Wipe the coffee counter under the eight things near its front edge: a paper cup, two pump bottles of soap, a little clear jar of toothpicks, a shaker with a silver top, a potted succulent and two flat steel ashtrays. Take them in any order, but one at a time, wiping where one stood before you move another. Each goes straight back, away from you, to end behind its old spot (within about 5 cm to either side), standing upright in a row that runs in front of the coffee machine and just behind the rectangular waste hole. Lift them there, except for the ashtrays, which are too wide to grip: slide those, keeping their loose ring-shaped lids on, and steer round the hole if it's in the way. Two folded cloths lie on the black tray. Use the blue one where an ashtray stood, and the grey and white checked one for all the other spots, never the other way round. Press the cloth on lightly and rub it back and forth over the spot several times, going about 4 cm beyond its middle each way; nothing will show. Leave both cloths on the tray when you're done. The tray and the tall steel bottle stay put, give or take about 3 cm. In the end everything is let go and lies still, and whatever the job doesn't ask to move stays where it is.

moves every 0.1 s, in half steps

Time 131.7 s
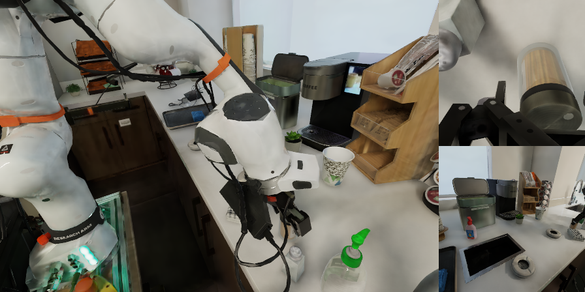C530 R529612339531594514458500591073e425478354

hold
hold
hold
hold
R498500502500500500460
R498500502500500500460
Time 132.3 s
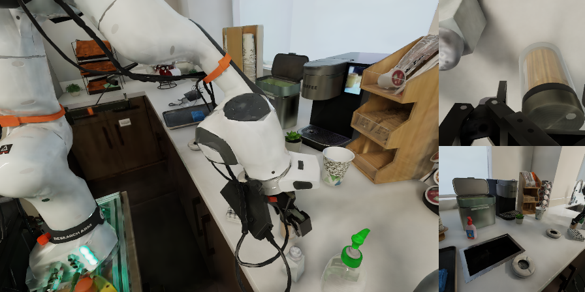C530 R530612339531594514458500591066e425478354

R498500502500500500460
R498500500500500500460
R498500500500500500460
R498500500500500500460
R498500500500500500460
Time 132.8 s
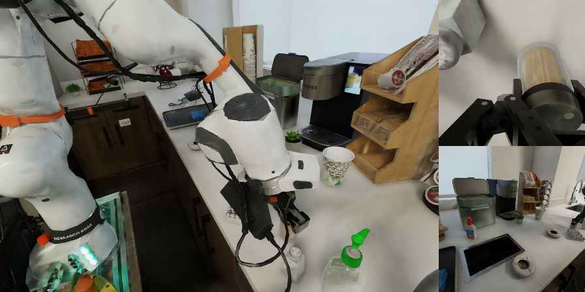C530 R530612339531594514458500591047e425478353

R498500500500500500460
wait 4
R502472502
R507444503500498500490
R529436513500490500490
R549432526502484500490
R568450539504478501490
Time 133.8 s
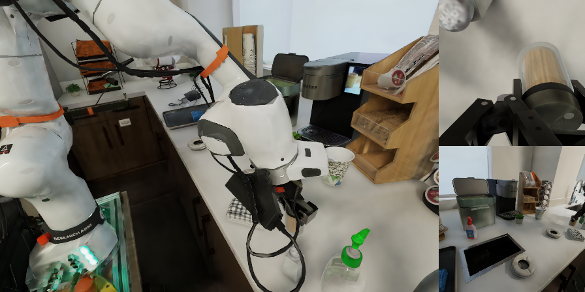C530 R534606341532594515454502589047e424478353

R578468541503474504490
R586486540501470504490
R592500537499470504490
R598508536499470504490
R599510533499470504490
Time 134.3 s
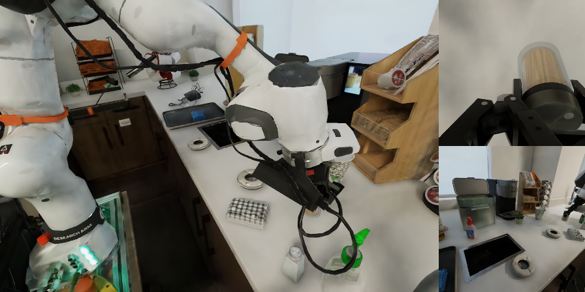C530 R548602349529594521439501580047e431482356

R603508531499468504490
R603506531501468504490
R603504533501468504490
R603502533501470504490
R603502533501470504490
